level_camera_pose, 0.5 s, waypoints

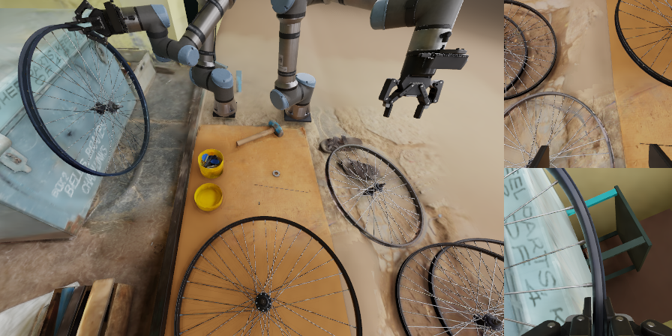R -614 295 796, -89 -2 -45, -16 -92 36, 13. L 452 384 465, -1 88 -47, -100 1 5, 88. Camera 831, 2 81 58, 100 -3 0
R347574449411498455484408536013 L613596366499588453400501505088

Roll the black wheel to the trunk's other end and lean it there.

R346569417418508443482403512000
